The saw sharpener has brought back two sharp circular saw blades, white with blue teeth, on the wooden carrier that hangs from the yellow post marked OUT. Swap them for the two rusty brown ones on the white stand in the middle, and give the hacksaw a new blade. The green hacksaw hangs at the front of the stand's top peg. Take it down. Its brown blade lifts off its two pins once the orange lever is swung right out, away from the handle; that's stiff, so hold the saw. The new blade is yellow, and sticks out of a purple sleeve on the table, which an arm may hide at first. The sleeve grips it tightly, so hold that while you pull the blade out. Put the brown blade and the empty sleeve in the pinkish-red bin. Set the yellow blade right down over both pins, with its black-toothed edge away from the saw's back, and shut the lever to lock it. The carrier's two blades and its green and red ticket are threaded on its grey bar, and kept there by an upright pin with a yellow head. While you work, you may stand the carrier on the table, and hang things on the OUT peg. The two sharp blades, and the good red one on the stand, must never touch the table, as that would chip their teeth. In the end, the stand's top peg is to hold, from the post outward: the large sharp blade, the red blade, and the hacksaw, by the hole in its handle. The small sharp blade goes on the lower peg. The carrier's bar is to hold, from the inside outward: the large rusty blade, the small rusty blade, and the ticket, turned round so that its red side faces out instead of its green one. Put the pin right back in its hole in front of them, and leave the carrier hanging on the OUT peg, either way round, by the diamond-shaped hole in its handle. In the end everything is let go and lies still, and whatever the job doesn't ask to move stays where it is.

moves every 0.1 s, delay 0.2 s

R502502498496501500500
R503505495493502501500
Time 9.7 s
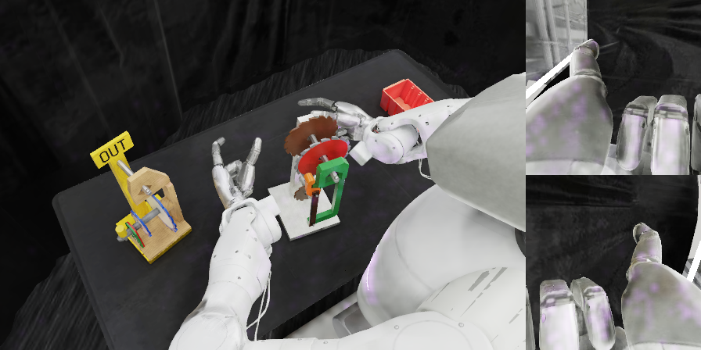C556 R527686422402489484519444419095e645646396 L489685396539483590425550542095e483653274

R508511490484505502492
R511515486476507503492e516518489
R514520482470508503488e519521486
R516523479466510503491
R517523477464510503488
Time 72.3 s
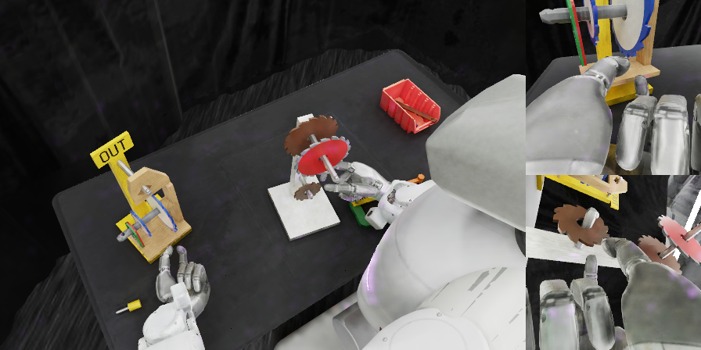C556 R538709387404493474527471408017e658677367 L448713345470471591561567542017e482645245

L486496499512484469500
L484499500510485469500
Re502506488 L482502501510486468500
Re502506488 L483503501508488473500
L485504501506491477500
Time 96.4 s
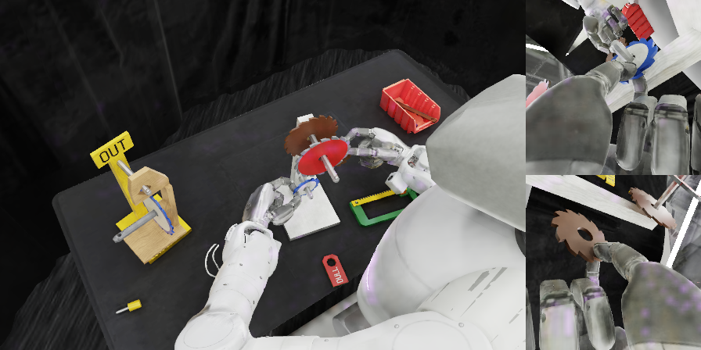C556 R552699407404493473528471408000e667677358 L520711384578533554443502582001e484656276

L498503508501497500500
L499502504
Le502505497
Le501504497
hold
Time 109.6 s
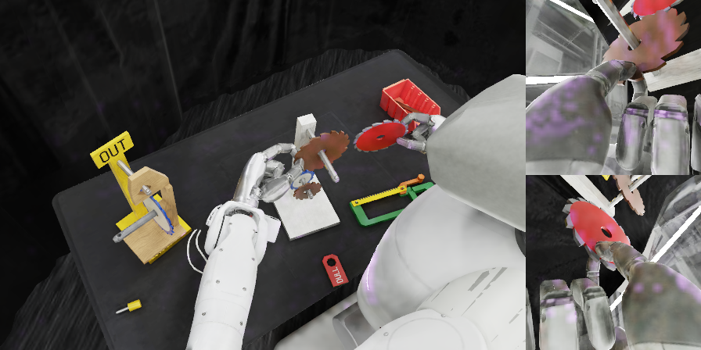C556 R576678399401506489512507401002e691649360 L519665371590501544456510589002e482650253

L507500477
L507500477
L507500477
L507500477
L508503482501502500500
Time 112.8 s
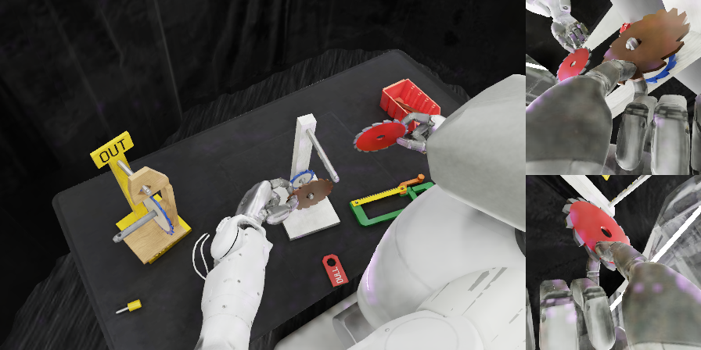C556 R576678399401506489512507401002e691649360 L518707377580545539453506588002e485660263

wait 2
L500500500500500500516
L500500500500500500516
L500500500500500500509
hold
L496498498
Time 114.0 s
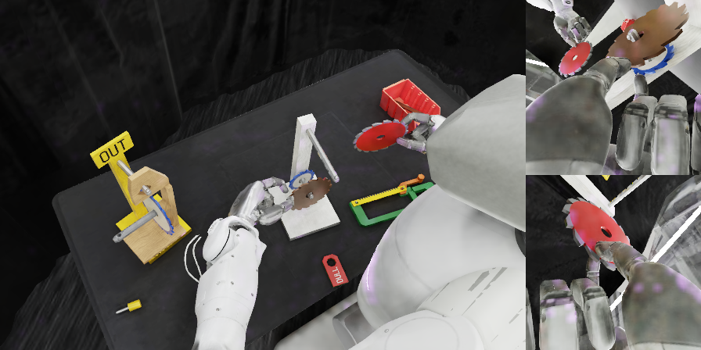C556 R576678399401506489512507401002e691649360 L512703374581542540452510587014e485659260

L482494490493488471500
L480494489492487468500
L480495489491487467500
L480496490492487467500
L480496490492487467500
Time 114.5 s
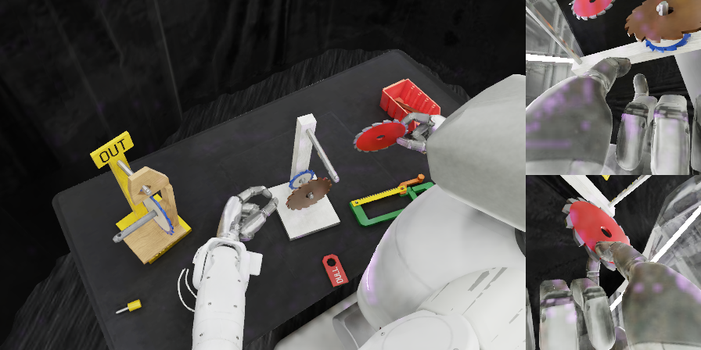C556 R576678399401506489512507401002e691649360 L503699369583500556451549572014e486658252

L480496489492487466500
L479497489492488466500
L479498489493489466500
L479497489493489466500
L479497489493489466500
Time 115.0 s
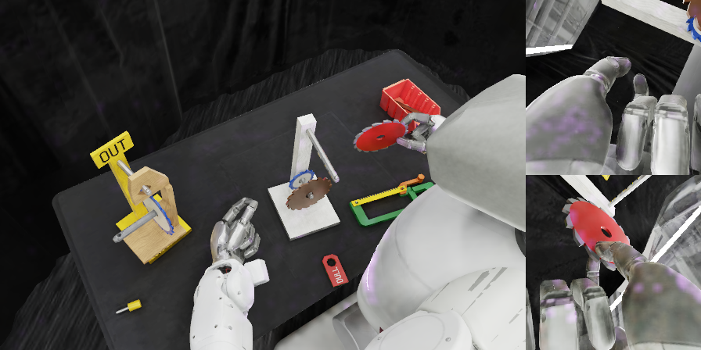C556 R576678399401506489512507401002e691649360 L491696364553462576480582554014e487657245

L478498489494489466500
L478499489494489465500
L478498489494490465500
L478498489494490466500
L478499490495490466500
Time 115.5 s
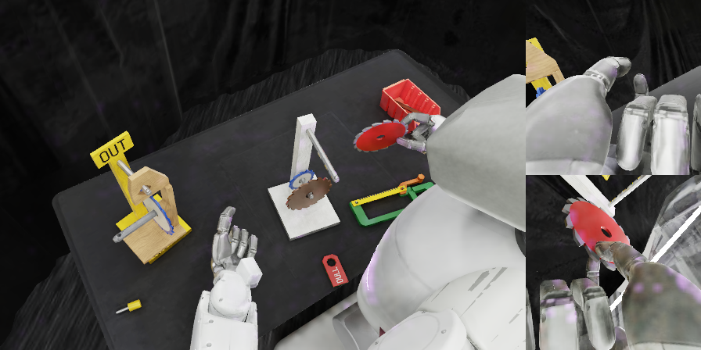C556 R576678399401506489512507401001e691649360 L479694358504451587528584546014e488652238

L478499490495490465500
L479499490495490465500
L479499491496490465500
L479500491496490465500
L478500492497491466500
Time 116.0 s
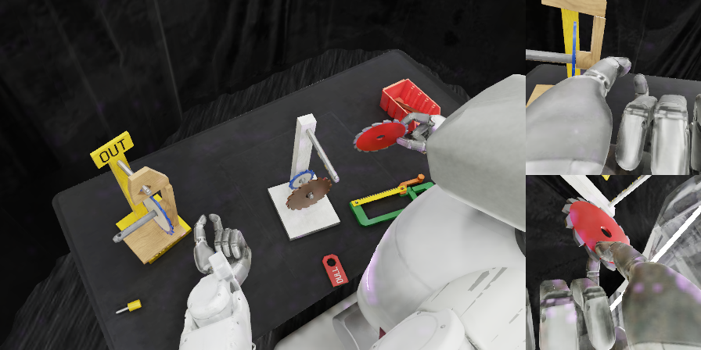C556 R576678399401506489512507401001e691649360 L467693353459472587568554550014e487645233

L478499493498491466500
L478499494498491465500
L481499496499493470500
L484499497500494476500
L489500498500496484500
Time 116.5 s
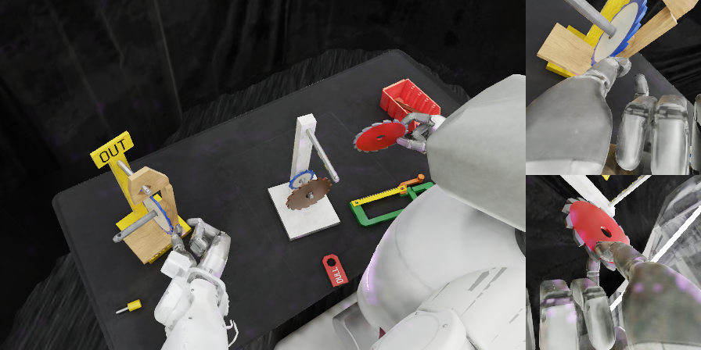C556 R576678399401506489512507401001e691649360 L455694349439510578579507561014e487641232

L493500500500498491500
L497500500500499496500
hold
hold
hold
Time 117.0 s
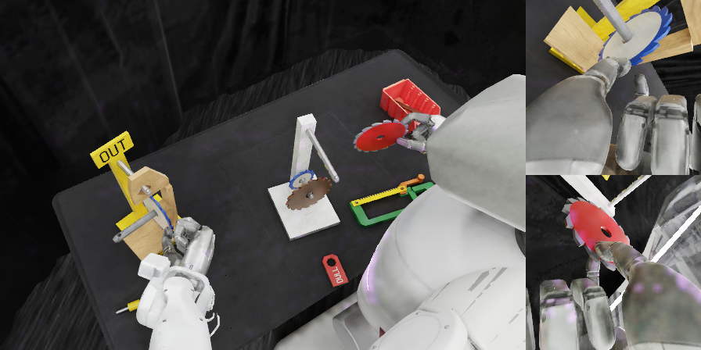C556 R576678399401506489512507401001e691649360 L452694349438520576576494564014e487641232

L496500502
L493501504499499501500
L490502510
L488503515
L492503513
L495502509
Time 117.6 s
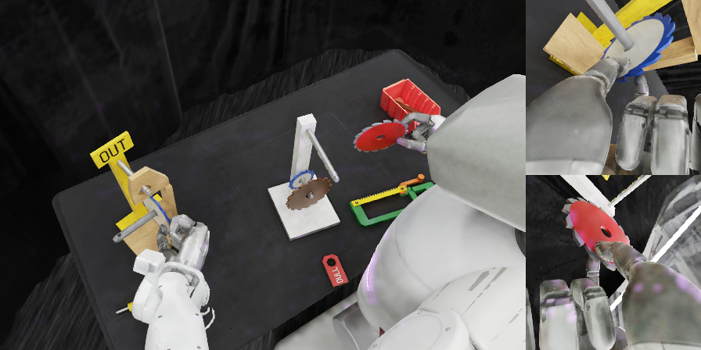C556 R576678399401506489512507401001e691649360 L447695352437521575576495565014e486644235

L497500504500501500485
L500499501500501500485
L500500500
L500500501e503506499
L500498501e503506498
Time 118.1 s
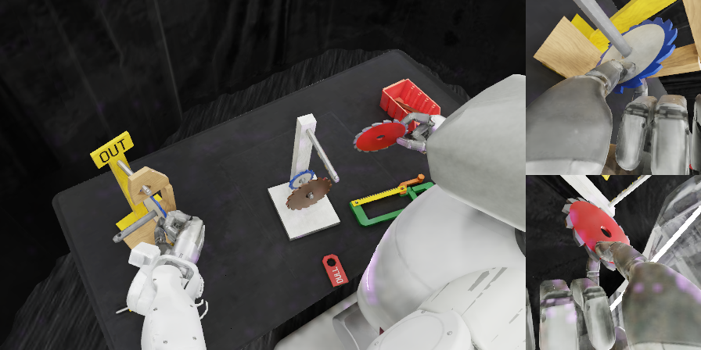C556 R576678399401506489512507401001e691649360 L446696354438521575576495564002e486647237

L501499499
L496497496
L492498493
L491498492
L492498492
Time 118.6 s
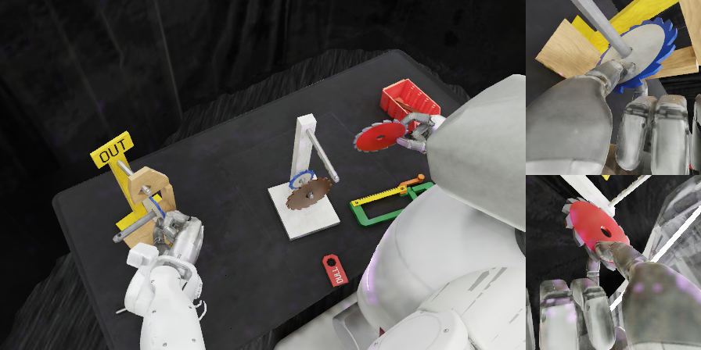C556 R576678399401506489512507401001e691649360 L444695353438521575576495564002e486647237

L495499496
hold
hold
hold
hold
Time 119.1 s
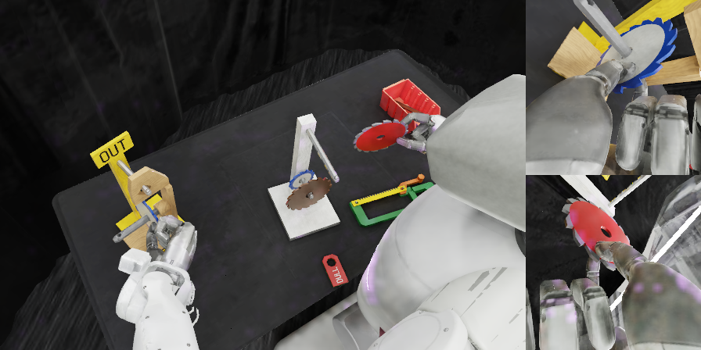C556 R576678399401506489512507401001e691649360 L442695351438521575576495565002e486646236

hold
hold
hold
L497500496
L493499493
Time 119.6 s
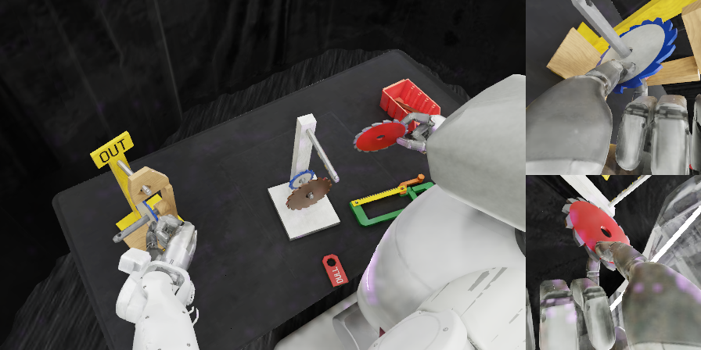C556 R576678399401506489512507401001e691649360 L442695351438520575576495564002e487646236

L487498488
L483497484
L482497482
L482497482
L482497483
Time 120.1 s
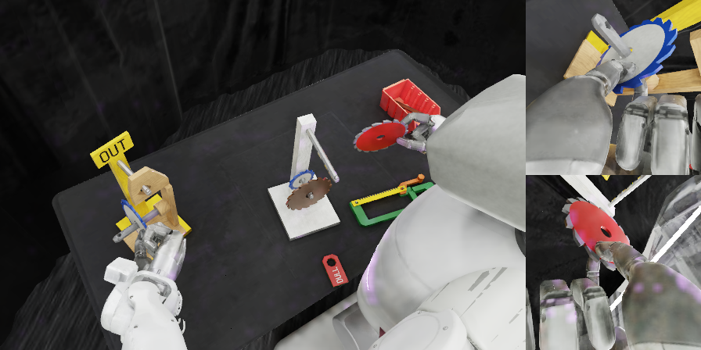C556 R576678399401506489512507401001e691649360 L436694344438521576576495564002e487644234

L482497483
L482497483
L482496483
L487497488501499504500
L491498493501498509500
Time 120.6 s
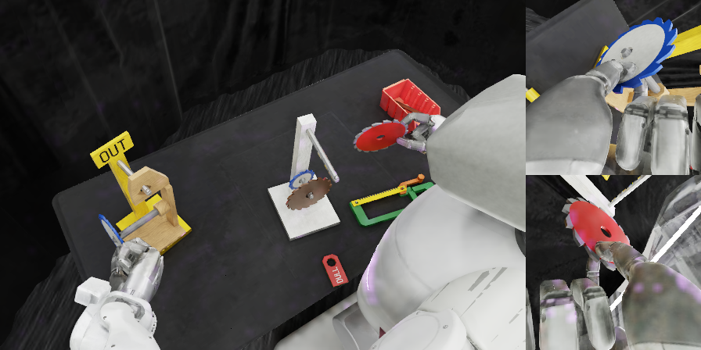C556 R576678399401506489512507401001e691649360 L426693334438521575576495564002e487642233

L496500498502496520500
L499501501504494529500
L510501498505495531500
L518500496506495532500
L527499493506496533500
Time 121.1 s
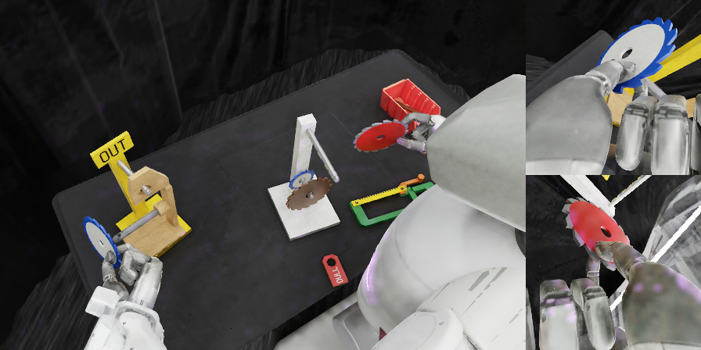C556 R576678399401506489512507401001e691649360 L425692333430488570567522571002e488641231

L535497492506497533500
L544494492505499534500
L552492493504500535500
L556490496504502533500
L559489500503504532500
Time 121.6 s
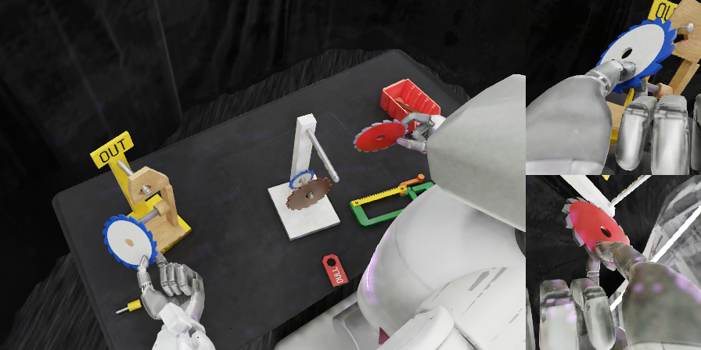C556 R576678399401506489512507401001e691649360 L446689329452440564538551577002e489643229

L559488505502505532500
L557488509502505531500
L556486512503506533500
L555485514504506535500
L552484515505505535500
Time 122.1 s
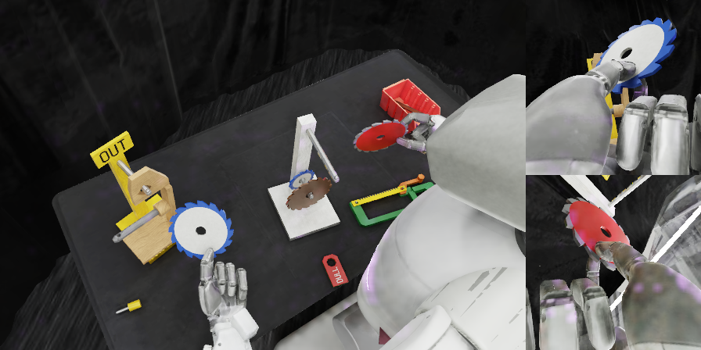C556 R576678399401506489512507401001e691649360 L479682333505423564508564577002e490647229

L549484515506506535500
L546484515507506536500e505513501
L545485515508506535500e506513501
L545489515507506534500
L543488517507506535500
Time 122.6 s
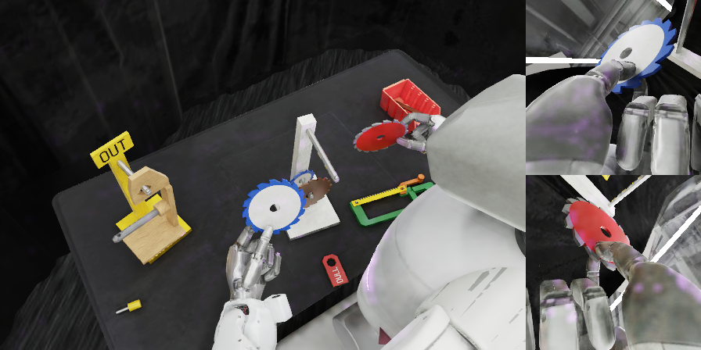C556 R576678399401506489512507401001e691649360 L507675342562441552477549584002e491652231

L537490518506504535500
L530491517505503533500
L521492514504501528500
L514493512504499524500e500503503
L509495508503499516500e501504501
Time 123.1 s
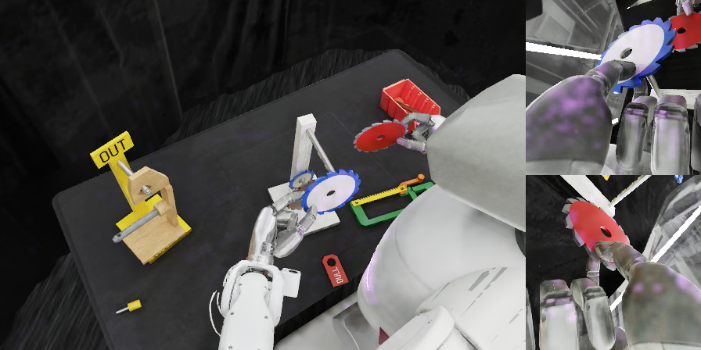C556 R576678399401506489512507401001e691649360 L524671350588482543461523589002e491654234

L505497505501500508500
L502498502500500504500
hold
hold
hold
